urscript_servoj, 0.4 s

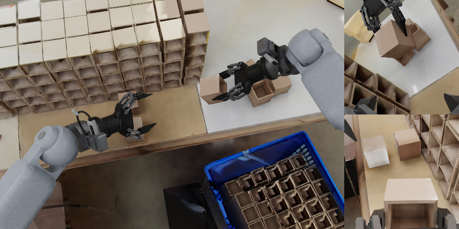R joints -143 -50 83 50 74 2 -71, 626 -227 156, 11 69 -72, 98 -21 -6, 60. L joints 7 -48 34 -88 -9 -4 34, 592 -37 169, 35 -82 -44, -74 4 -67, 89. Camera 193 -21 1136, 36 -6 -93, -18 -98 0
servoj([-2.4986, -0.8738, 1.4408, 0.8703, 1.2831, 0.0348, -1.2475]) # right
rq_move(84) # right
servoj([0.1150, -0.8350, 0.5916, -1.5278, -0.1656, -0.0761, 0.5893]) # left
rq_move(1) # left

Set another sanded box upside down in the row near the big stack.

servoj([-2.6055, -0.7977, 1.5112, 0.8966, 1.4955, 0.0829, -1.2381]) # right
rq_move(129) # right
servoj([0.1970, -0.9248, 0.6096, -1.5285, 0.1059, -0.2007, 0.3203]) # left
rq_move(2) # left
